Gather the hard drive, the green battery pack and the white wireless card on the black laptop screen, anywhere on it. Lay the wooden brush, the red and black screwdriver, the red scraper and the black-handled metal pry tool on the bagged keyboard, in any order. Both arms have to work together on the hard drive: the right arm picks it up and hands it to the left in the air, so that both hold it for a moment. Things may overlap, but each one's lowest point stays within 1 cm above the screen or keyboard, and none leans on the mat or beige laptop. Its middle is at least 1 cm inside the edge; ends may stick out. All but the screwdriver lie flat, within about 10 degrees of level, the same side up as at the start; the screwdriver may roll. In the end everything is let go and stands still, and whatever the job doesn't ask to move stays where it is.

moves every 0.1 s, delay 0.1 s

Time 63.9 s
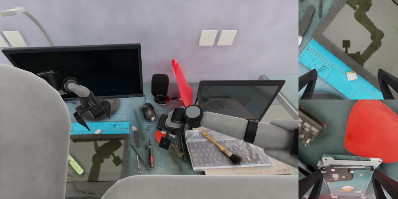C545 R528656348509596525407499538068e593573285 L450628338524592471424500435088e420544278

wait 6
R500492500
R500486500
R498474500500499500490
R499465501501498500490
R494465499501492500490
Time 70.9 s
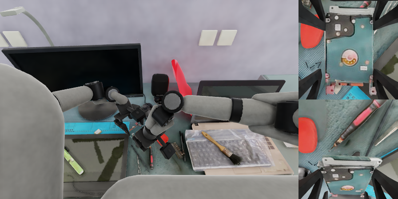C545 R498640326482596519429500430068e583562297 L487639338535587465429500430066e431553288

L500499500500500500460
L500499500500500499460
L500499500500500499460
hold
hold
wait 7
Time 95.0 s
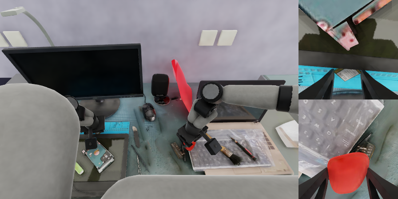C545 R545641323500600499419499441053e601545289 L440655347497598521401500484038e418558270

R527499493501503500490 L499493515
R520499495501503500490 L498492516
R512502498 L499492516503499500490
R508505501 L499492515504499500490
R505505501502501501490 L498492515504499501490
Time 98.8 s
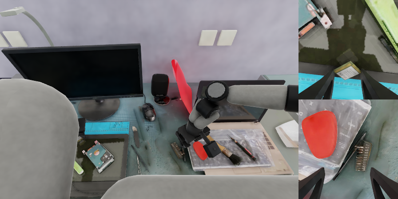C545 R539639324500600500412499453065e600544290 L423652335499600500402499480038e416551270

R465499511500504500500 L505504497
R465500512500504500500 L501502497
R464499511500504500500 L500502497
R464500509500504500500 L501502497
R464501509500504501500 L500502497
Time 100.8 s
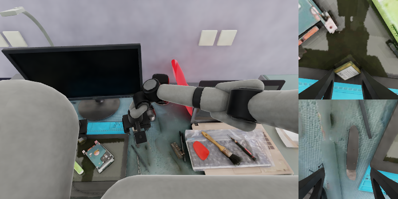C545 R487646340500600500403500475065e558560304 L424653335500600500402500481038e417553271

R498508499
R500510498
R500509497
R499509497
R499508498
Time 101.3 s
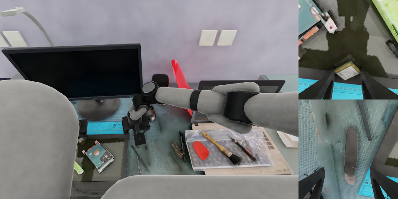C545 R487650340500600501403500475065e556562304 L424653335500600500402500481038e417553271

R499505498
R498502498
R498501498
R499502498
R500502498
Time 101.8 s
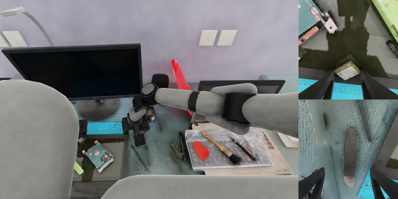C545 R487651340500600501403500475065e556562304 L424653335500600500402500481038e417553271

R500502498
R500501498
hold
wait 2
R499504499500500500473
R499507499500500500473
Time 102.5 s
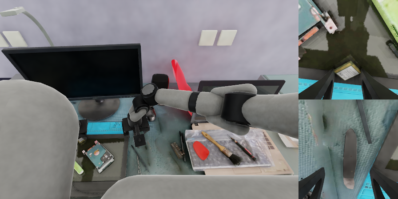C545 R487652340500600500403500475054e555563303 L424653335500600500402500481038e417553271

R499508498500499500485
R498507499
R498504499
R498504499
R498505500
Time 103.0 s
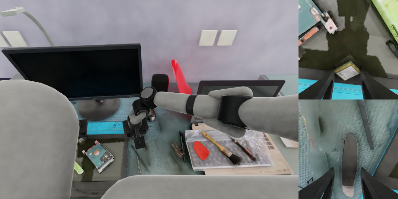C545 R487655339500600500403500474038e554564303 L424653335500600500402500481038e417553271

R499505499
R499502499
hold
hold
hold
R499500499500500500463 L499499500500500500514
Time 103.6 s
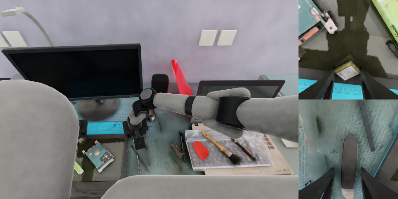C545 R487657339500600501403500474038e553565303 L424653334500600500402500481038e417553271

R499500499500500500463 L500499500500500500514
R502500500500500500477 L500499500500500500513
R502500501500500500484 L499497503
R501499501500500500484 L499497503
R501499501500500500484 L499497503
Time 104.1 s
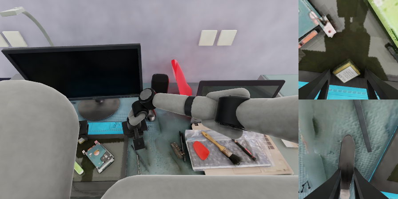C545 R486657339499600500404499474017e553565303 L424653334500600499402500481050e416551270

L499498503
L500498502
L500498502
L500486501
L500474500
R501494500 L499466498499497500500
R501488500 L496462500498493501500
R502475501 L498466495495489500500
R500465500 L500470492494486499500
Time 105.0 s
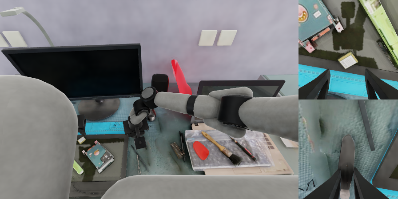C545 R487653339499600499403499474017e556563303 L425640331503600494404501471050e415543269

R509464500 L500476492493484498500
R520470499 L499479492493483498500
R532482498501499499490 L499481493494483498500
R536489498 L499481492494484498500
R536494495 L498482493494485497500
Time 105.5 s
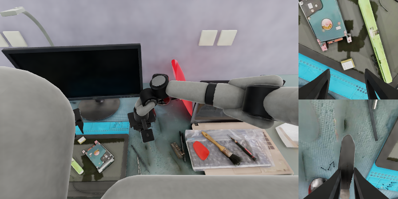C545 R498640338499600501404500473017e569556303 L428630326513598483416501446050e414535267

R534496494499499500490 L498484493494485497500
R534498494 L497491496497491500500
R534498494500498500490 L496496499499497501500
R535498493 L498498500
R535497494
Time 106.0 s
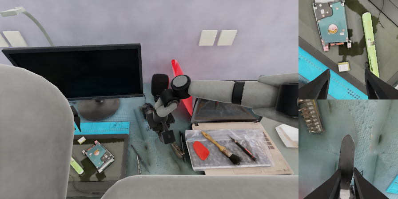C545 R514640336499600500404499472017e583552300 L428626324518596480424501435050e414531265

R535497495500498500490
R534498495
R534498494
R534498493500498500490
R534498493
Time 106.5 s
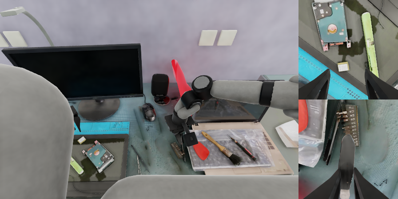C545 R533640334499600500404500470017e594547294 L428626324518596480424501436050e414531265

R533498493500498500490
R533498493
R534498494
R534498494500498501490
R533498494
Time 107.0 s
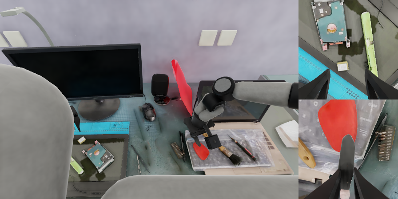C545 R553640331500600501405500468017e604542287 L428626324518596480424500435050e414531265

R532499493
R531499493500498500490
R532499493
R531499492
R532499493499499501490
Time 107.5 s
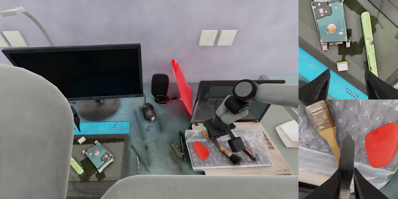C545 R572640329500600501406501466017e610537279 L428626324518596480424500435050e414531265

R531499493
R532500494500498501490
R533500493
R533501493
R533501494499499500490
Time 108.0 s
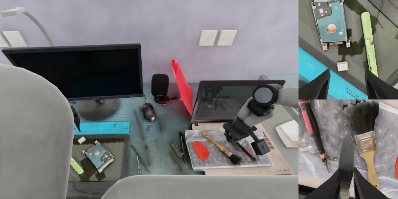C545 R589640325500600500407500463017e614534273 L428626324518596480424500435050e414531265

R534501495
R534501495
R532503496500499501490
R528505496
R519505497
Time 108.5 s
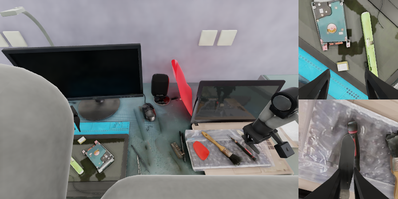C545 R607640323500600499408500462017e616533269 L428626324518596480424500435050e414531265

R511508498
R507511499
R505511499
R502510499
R499508501
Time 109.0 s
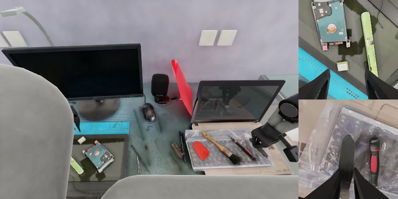C545 R614644322501600499407500462017e617534269 L428626324518596480424500435050e414531265

R498506502
R497507501
R496508502
R495509501
R494507501
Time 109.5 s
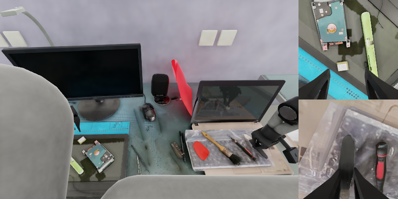C545 R615647322500600499407500462017e617536270 L428626324518596480424500435050e414531265

R494504502
R495501502
R496501502
R496501502
R496501502
R496501501
R498500501
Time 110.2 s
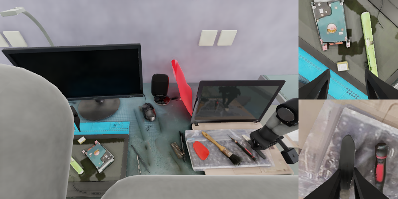C545 R614648322500600499408499462017e616537270 L428626324518596480424500435050e414531265

hold
hold
R499500500500499500514
R499500500500499500514
R499499500500500500512
hold
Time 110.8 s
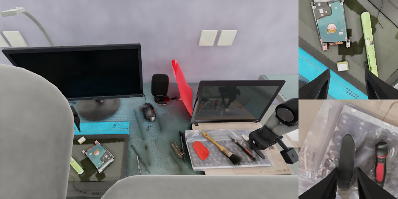C545 R614648322500600499408500461028e616537270 L428626324518596480424500435050e414531265

hold
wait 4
R499488500
R498477500
R495469504501502499500
R494469503501504499500
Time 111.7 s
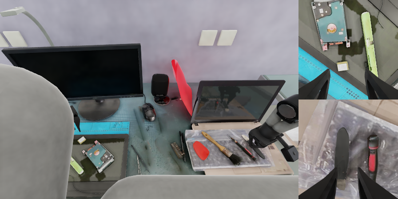C545 R612643323499600500408499462029e617534269 L428626324518596480424500435050e414531265

R488471502501505500500
R486473502500506499500
R484474503500506499500
R481475505501506499500
R481475505501507499500
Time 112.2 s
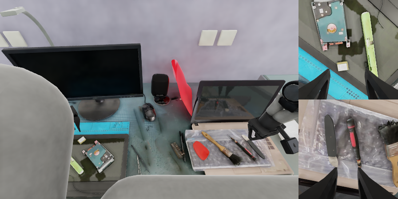C545 R603629324499600500404499473029e617526266 L428626324518596480424500435050e414531265

R481475505500507499500
R483478504500506499500
R484480504501505499500
R490488501
R497495501
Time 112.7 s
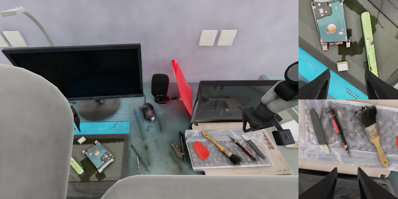C545 R594619326499600501401499483029e616521266 L428626324518596480424500435050e414531265

hold
hold
R502500499
R502500499
hold
